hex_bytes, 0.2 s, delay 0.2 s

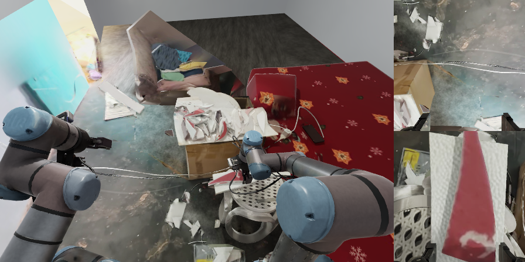R 212 944 520, -1 100 -1, -24 1 97, 78. L -376 565 433, -2 88 47, -100 -2 -2, 88. Camera 974, -2 75 66, 100 2 0

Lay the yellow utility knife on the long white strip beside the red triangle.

6ED9137238047F08C11D4800800800800800800000
